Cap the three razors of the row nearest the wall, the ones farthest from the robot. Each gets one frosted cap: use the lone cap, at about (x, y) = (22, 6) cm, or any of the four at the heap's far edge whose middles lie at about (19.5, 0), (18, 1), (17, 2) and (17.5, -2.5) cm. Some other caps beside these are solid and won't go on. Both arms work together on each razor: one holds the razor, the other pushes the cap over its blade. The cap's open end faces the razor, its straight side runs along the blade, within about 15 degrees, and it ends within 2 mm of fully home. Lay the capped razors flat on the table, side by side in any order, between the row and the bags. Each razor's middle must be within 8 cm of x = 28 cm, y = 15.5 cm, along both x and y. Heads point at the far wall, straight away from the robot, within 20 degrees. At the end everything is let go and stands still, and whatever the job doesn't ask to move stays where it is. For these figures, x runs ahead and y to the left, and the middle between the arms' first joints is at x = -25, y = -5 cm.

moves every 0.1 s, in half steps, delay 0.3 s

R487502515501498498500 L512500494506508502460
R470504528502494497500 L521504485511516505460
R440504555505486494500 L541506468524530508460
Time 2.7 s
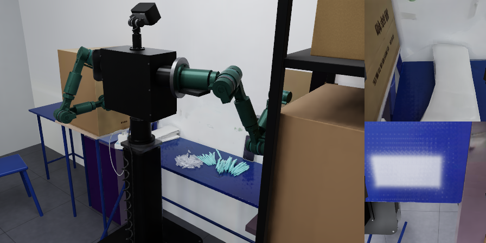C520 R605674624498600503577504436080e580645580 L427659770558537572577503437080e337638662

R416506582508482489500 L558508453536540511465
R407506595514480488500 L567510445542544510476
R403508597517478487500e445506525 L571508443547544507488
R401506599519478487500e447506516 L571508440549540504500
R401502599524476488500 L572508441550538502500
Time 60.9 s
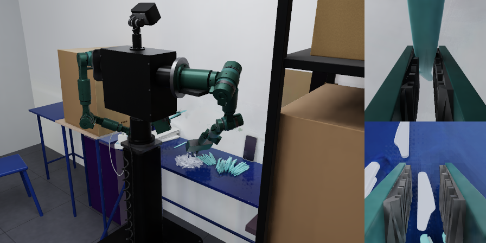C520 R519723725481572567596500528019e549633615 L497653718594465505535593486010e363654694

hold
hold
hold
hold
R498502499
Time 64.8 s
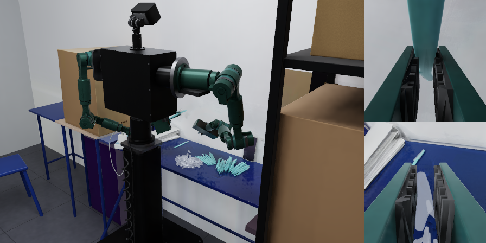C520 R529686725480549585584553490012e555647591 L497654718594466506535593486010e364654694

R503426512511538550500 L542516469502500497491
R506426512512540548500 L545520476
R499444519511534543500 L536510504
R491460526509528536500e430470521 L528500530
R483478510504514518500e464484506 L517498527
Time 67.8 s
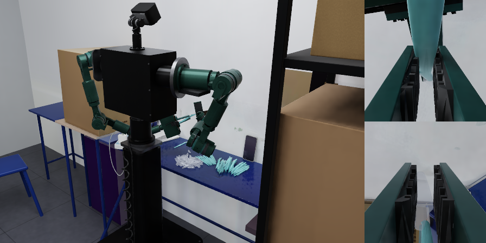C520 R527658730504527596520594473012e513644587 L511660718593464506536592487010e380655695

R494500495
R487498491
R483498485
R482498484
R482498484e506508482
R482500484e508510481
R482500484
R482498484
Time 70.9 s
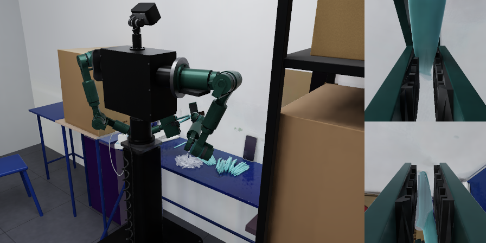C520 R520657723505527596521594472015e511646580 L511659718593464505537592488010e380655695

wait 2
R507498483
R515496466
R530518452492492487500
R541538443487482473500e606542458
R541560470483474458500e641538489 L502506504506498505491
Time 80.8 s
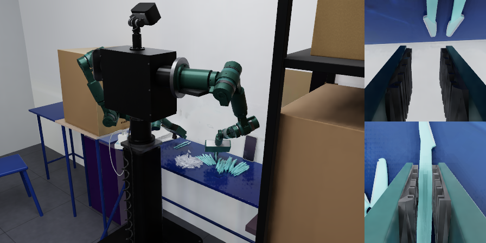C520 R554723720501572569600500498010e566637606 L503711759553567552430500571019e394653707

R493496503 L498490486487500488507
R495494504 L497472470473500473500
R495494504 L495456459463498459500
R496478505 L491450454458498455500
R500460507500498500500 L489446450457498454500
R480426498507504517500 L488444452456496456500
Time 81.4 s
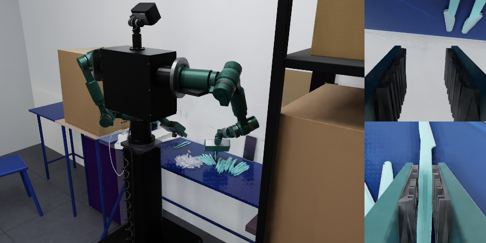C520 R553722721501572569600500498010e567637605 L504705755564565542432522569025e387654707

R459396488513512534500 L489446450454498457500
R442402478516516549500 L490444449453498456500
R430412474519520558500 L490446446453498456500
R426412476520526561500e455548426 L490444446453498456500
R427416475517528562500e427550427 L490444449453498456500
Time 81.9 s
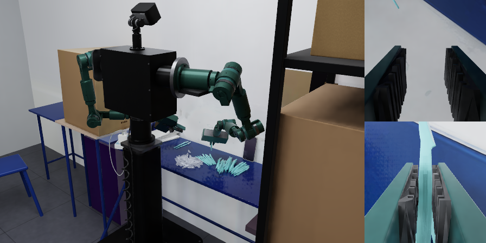C520 R545702720492566574598519494010e570640597 L502689741587544520452574546025e369654704

R426416476515530561500 L490444449453500456500
R426416476515532558500 L489442447453500456500
R430418477513536557500 L486440451456500456500
R436418476513540557500 L487440449457500454500
R447426481509538549500 L511450464466500465500e525508472
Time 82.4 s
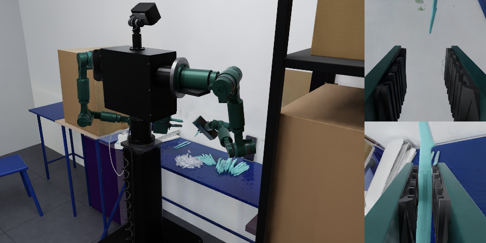C520 R525678714481543588568571480010e553651579 L500673727599509509490599505025e358652702

R458434490506534539500 L534460480476500475500e546514474
R465458504504518522500 L540472489491500486500
R475480514501504506500 L534486500
R489492509e502498511 L519494501
R498496503e512506504 L504498501
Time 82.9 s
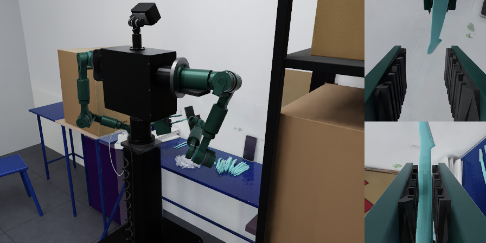C520 R511658710496528596523594473010e512649568 L502660717597480510522594474025e361653698

hold
hold
hold
L512496501500502500500
L523494502498504499500
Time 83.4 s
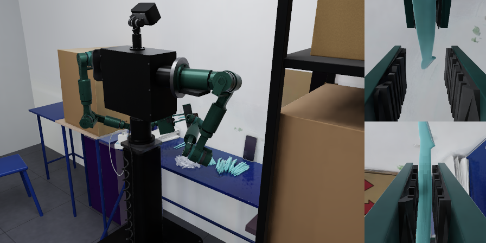C520 R509656712497528596521594473010e509647569 L505659717597479510523594474025e365654698

L523494502
L519496501
L510498500
hold
hold
hold
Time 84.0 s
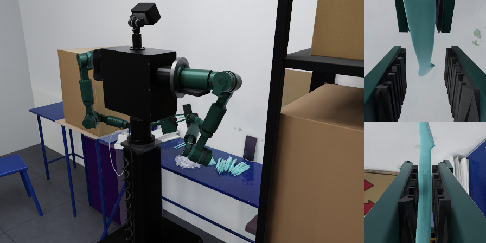C520 R509656712497528596521594473010e509647569 L510658718597479509523593473025e369654700

L501500498500502500492
L500500500500502500492
L500500500500500500486
L500500500500500500487
L500500500500500500491
L500500500500500500492
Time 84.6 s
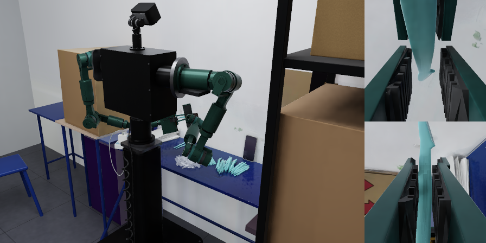C520 R509656712497528596521594473010e509647569 L510658717597479508523593472015e369654700

L500500500500500500495
L500500500500500500495
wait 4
R500500500500500500517
R500500500500500500517
R500500500500500500510
hold
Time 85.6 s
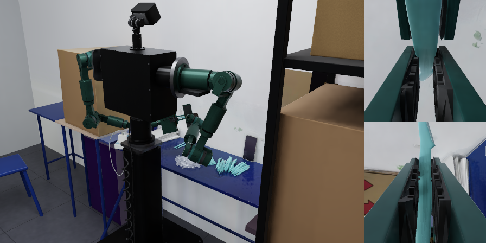C520 R509656712497528596521594473013e509647569 L510658717597479508523593472010e369654700

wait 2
R509498484
R516496467
R525510452495492489500
R532524442490482476500
R524544470489472460500e630536495 L494498501
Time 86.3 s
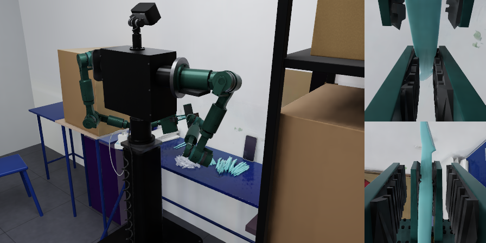C520 R510656710497528596522594474026e512648568 L510658717597479508523593472010e369654700

R514558501488466452500e644526530 L488496499
R515562511489464450500 L477488501
R512562514491462451500 L466484503
R515564513491462451500 L462482505
R515562513491460451500 L460482504500498503491
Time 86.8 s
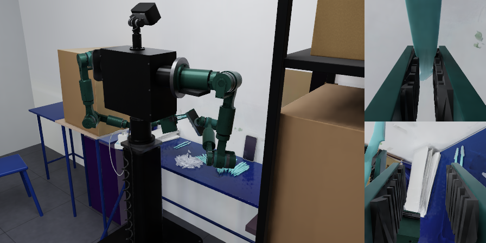C520 R515666702486539591555579474026e536654566 L509656717597478508523593472010e367654700

R514562515491458454500 L464486501
R515562516493458455500 L470488501
R514564515494458456500 L479490502
R514564515496456458500 L487496501
R514566518495454459500 L493500500
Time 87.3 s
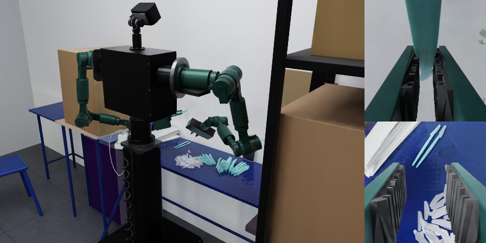C520 R518684706474556578590543498026e566648582 L499651718597479509523593472010e358652698

R514566518495454462500
R513562517497456466500e502460563
R510560517497460470500e483470554
R501558516498472482500
R494552518500484490500
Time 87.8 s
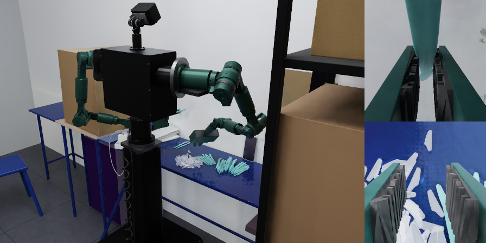C520 R522704709469572563592506539026e578635601 L497651718597479509522594473010e354651698

R492540511498494496500
R491526509
R496514505
hold
hold
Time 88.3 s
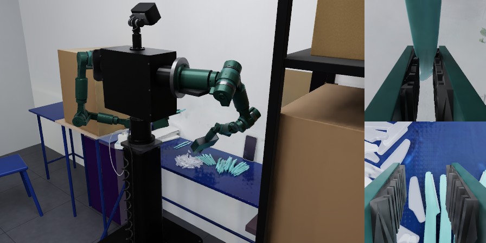C520 R523718713468577555583494556026e571631610 L497651718597479509522594473010e354651698

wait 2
R500504503500500500495
R504508505500500500495
R504508505500500500494
R502508504
R502508504
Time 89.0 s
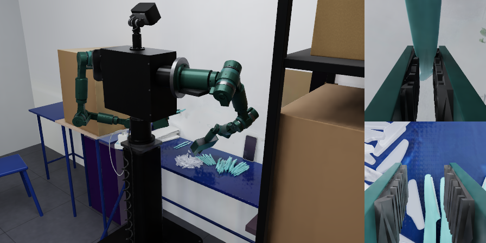C520 R523719713468577555583494556023e568631611 L497651718597479509522594473010e354651698

R502508504
R500506503
R499504502
hold
R500502500
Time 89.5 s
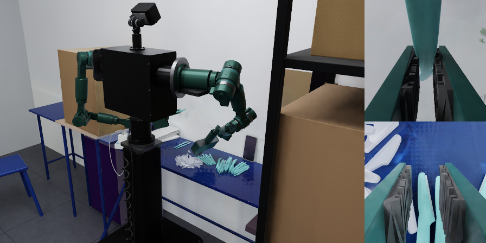C520 R523721715468577555583494556018e566632612 L497651718597479509522594473010e354651698

R500506497
R502508497500502500500
R498506499500508500500
R493504503500512500500
R490504507500520500500
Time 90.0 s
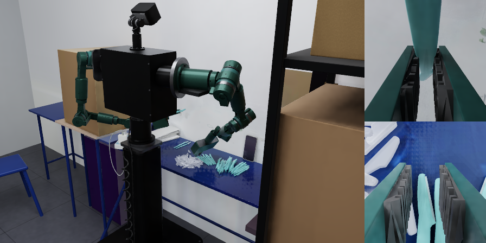C520 R523722715468576556583494555018e565632612 L497651718597479509522594473010e354651698

R486504512500528500500
R488504516501526498500
R493502520500526497500
R496502519500528497500
R496502519500526497500
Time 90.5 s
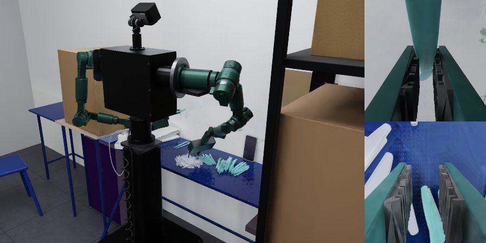C520 R521722718479576562593496537018e561631614 L497651718597479509522594473010e354651698

R499502519500524497500
R502502518501522498500e446494513
R508502516500518500500
R514504515498516499500
R515504513498514499500
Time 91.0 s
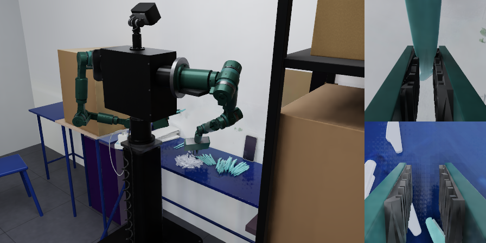C520 R520722724495576565599496512018e549630618 L497651718597479509522594473010e354651698

R512502511500512500500
R506492509
R500480510
R493474500502488501500
R484468491505476504500
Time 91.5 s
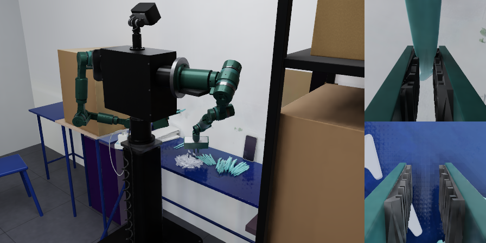C520 R523722728504575566600497498018e540624623 L497651718597479509522594473010e354651698

R480484480507466507500e573540454
R478496479507460510500e569520469
R487506491504480508500
R500514503
R499508504
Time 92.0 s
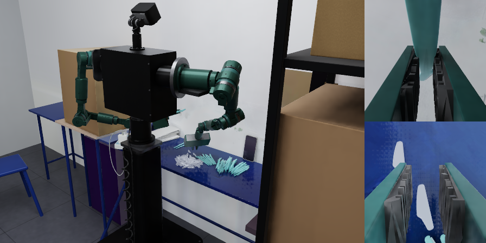C520 R518717726487573567598498520018e552631617 L497651718597479509522594473010e354651698

R498500503
hold
hold
hold
R500504503
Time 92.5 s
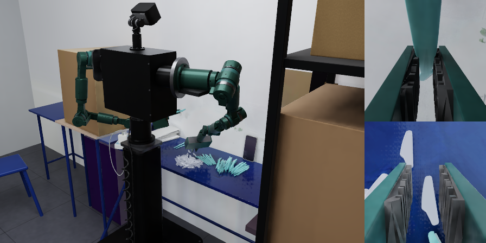C520 R518719725483572567597500525018e554630617 L497651718597479509522594473010e354651698

R501506506500496500500
R500506507
R501506506
R499504504502500501500
R500506503
R500506500
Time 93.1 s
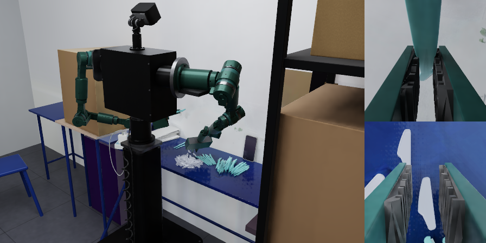C520 R519720726482572566596500527018e552629618 L497651718597479509522594473010e354651698

R497504500
R498504499
R500506497
R501506496
R501506496
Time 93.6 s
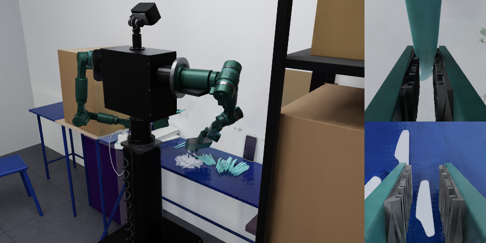C520 R519721727482572567596500527018e550629619 L497651718597479509522594473010e354651698

R501506496
R501504496
R501504496
R500504497
hold
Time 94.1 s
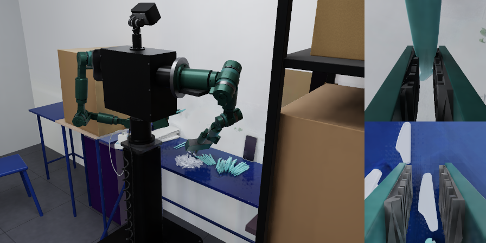C520 R518723726481572567596500527018e549630618 L497651718597479509522594473010e354651698

hold
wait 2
R500500500500498500495
R502498501500498500495
R500500500500500500492
R500500500500500500493
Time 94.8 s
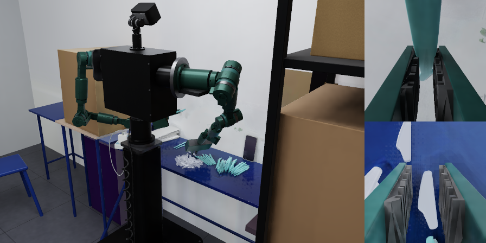C520 R519723726481572567596500527017e549630618 L497651718597479509522594473010e354651698

R500500500500500500494
R500500500500500500495
R500500500500500500495
R500500500500500500505
hold
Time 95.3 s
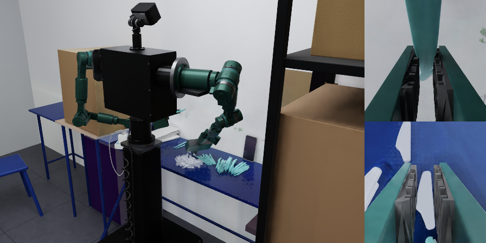C520 R519723726481571567596500527012e549630617 L496651718597479509522594473010e354651698

hold
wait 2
R499494502
R496488505
R506476502498498499500
R514468498
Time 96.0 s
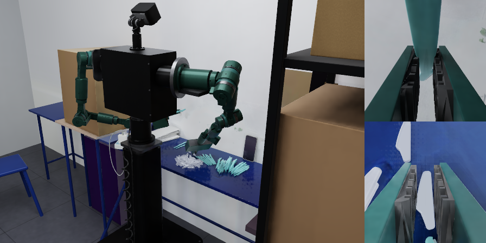C520 R518723726481571567596500527012e550630617 L496651718597479509522594473010e354651698

R535450486502502504500
R549434474506508512500
R542424486510520527500
R524416500512532545500
R516412509514534552500e508542434 L505502496
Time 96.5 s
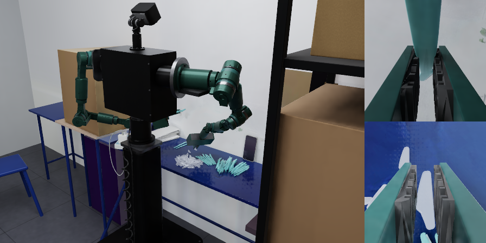C520 R522712725479570569597505525012e562631614 L496651718597479509522594473010e354651698

R511412513514534552500e489544440 L510504493
R509414511513534554500 L520508482
R509414514514532552500 L529512474
R508414513514534552500 L533514472
R505410514514534552500e420538464 L534512473
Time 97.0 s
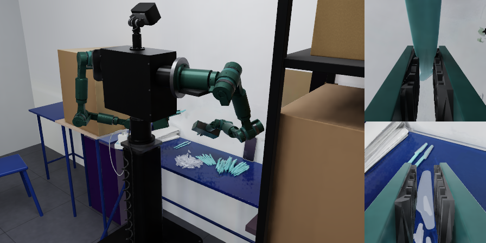C520 R527688726474550583589546500012e569640598 L497652717598480509522594473010e356652698

R505410516516532553500 L535510486
R510412517516534553500 L537510497
R502432521513528544500 L527506514
R492454524511524535500 L517502527
R485478507506514519500 L511502523
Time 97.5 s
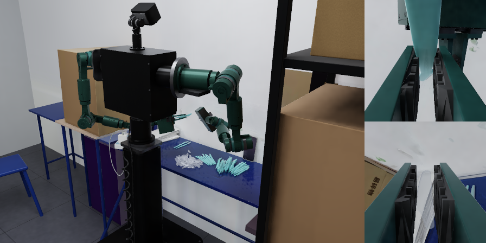C520 R530663730484526595553584486012e554649589 L506656712598480509521594473010e364654694

R478500486 L507500515
R488506489 L503500507
R497502498
hold
hold
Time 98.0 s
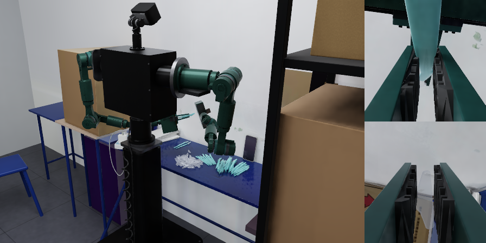C520 R527655732493517598532594486012e536650587 L510656716598480509522594473010e369654697

hold
hold
L502500504
L504500508
L505500506
L504500505
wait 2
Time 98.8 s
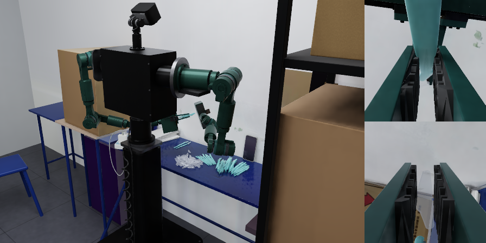C520 R527656732493517598532594486012e536650587 L511656717598480509522594473010e369654698

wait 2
L500500503
L503500507
L504502508
L504502508
L504500508
L504500505
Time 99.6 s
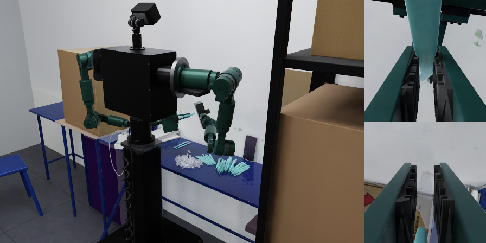C520 R527656732493517598532594486012e536650587 L512656718597480509522594473010e370654699

hold
hold
hold
hold
L496502495
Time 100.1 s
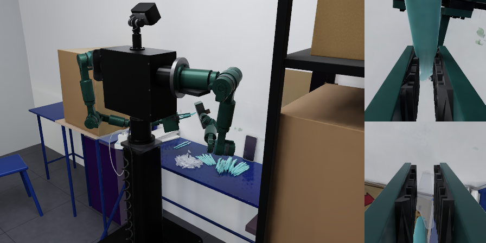C520 R527656732493517598532594486012e536650587 L512656719597480509522594473010e371654700

L491502489
L491500486
L493500485
L500500497
L505500506
L504500505
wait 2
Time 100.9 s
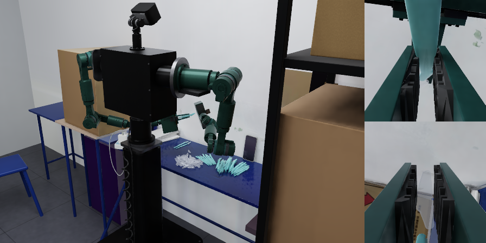C520 R527656732493517598532594486012e536650587 L511657717598480509522594473010e369654699

hold
L500500503
L502498504
L503498507
L504500508
L505500506
L504500505
hold
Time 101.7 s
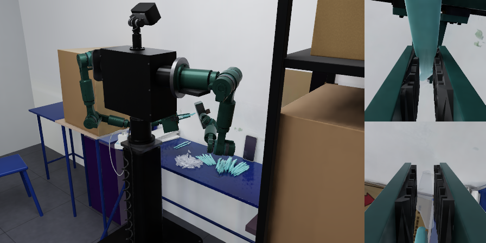C520 R527655732493517598532594486012e536650587 L512657718597480509522594473010e370654699

hold
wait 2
R495502494
R489502487
R486504482
R482504480
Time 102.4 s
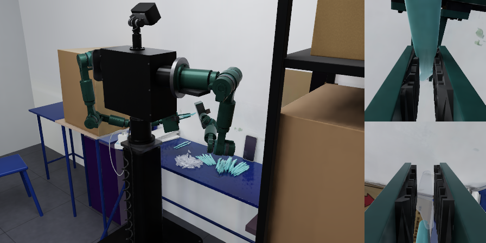C520 R527655732493517598532594486012e535650587 L512657719597480509522594473010e371654700

R484504478
R484504481e494504481
R484506481e497504480
R482504480
R489504485
